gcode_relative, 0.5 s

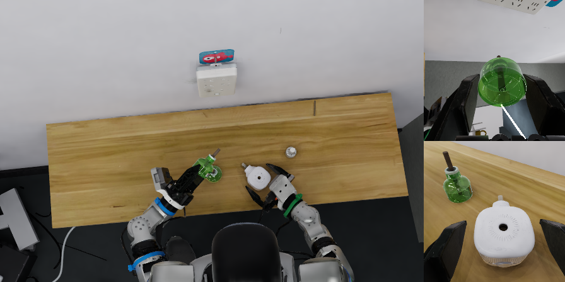R 257 -64 38, 65 68 -33, 72 -70 -1, 79. L 254 89 203, 67 -67 32, -10 34 94, 44. Camera 28 64 1481, 22 0 -97, -2 -100 0

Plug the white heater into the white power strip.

T1 G91 G1 X4.7 Y4.9 Z-5.9 A-0.4 B0.2 C0.2 S37.6
T2 G91 G1 X0.0 Y0.0 Z0.0 A0.0 B0.0 C0.0 S0.0
